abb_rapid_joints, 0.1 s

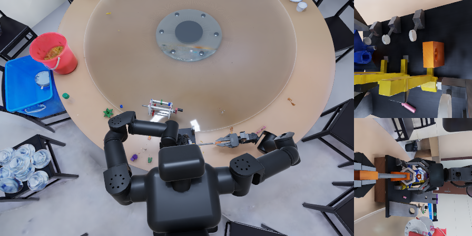R joints -57 -70 130 -76 -54 -68 43, 219 -260 111, -1 97 -26, 100 1 0, 14. L joints -72 19 -98 -120 -91 -65 -29, 218 -69 102, 3 -37 -93, 100 -1 3, 83. Camera 10 4 1258, 33 -1 -94, -9 -100 -2
T_ROB_R: MoveAbsJ [-57.0,-69.5,129.8,-76.2,-54.4,-68.2,43.2], vmax, fine, tool0;
T_ROB_R: g_MoveTo 14.1;
T_ROB_L: MoveAbsJ [-71.6,19.4,-97.7,-119.7,-91.0,-65.1,-29.0], vmax, fine, tool0;
T_ROB_L: g_MoveTo 83.0;

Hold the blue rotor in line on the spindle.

T_ROB_R: MoveAbsJ [-57.5,-69.6,129.6,-77.3,-53.2,-67.4,42.0], vmax, fine, tool0;
T_ROB_R: g_MoveTo 0.0;
T_ROB_L: g_MoveTo 42.1;
